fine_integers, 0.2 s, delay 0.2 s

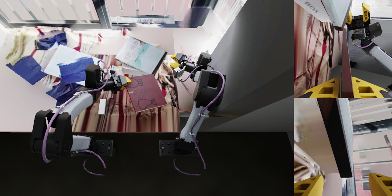R 490 -206 92, 48 87 -12, 19 3 98, 50. L 319 41 149, 32 -89 -34, 14 -31 94, 8. Camera -38 -43 863, 35 -2 -94, 0 -100 2
48964,-20608,9205,7076,20828,19123,4960,31891,4101,14908,18858,3567,2169,800

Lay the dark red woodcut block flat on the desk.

50145,-19454,8258,4937,20495,18721,5034,31832,3123,13253,20351,1059,-2,0
